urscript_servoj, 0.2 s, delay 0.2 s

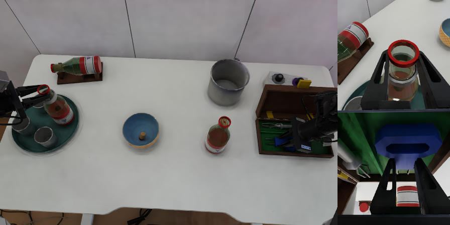R joints -16 142 -85 40 25 75, 373 -367 21, 2 42 -91, -100 3 -1, 23. L joints 27 130 -72 2 -73 57, 439 376 176, 56 -78 -26, -81 -59 2, 34. Camera 52 -4 790, 48 2 -88, 4 -100 0
servoj([-0.2764, 2.4776, -1.4846, 0.6968, 0.4318, 1.3048]) # right
rq_move(194) # right
servoj([0.4771, 2.2638, -1.2519, 0.0323, -1.2790, 0.9992]) # left
rq_move(166) # left

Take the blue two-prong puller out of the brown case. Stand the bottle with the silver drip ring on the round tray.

rq_move(255) # right
servoj([0.4770, 2.2852, -1.2258, -0.0091, -1.2785, 0.9979]) # left
rq_move(108) # left
